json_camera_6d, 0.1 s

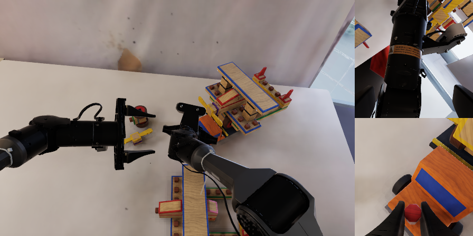R 51 40 771, 19 -10 98, 96 22 -16, 14. L -69 39 578, 92 3 40, 3 -100 1, 81. Camera 733, 0 -61 -79
{"right": {"position": [0.051, 0.040, 0.771], "rotation": [0.193, -0.971, -0.141, 0.963, 0.215, -0.163], "gripper": 0.014}, "left": {"position": [-0.069, 0.039, 0.578], "rotation": [-0.402, 0.003, 0.915, 0.027, -1.000, 0.015], "gripper": 0.081}}

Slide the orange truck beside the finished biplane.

{"right": {"position": [0.045, 0.049, 0.764], "rotation": [0.187, -0.973, -0.138, 0.966, 0.208, -0.157], "gripper": 0.000}, "left": {"position": [-0.069, 0.039, 0.578], "rotation": [-0.403, 0.002, 0.915, 0.028, -1.000, 0.014], "gripper": 0.082}}
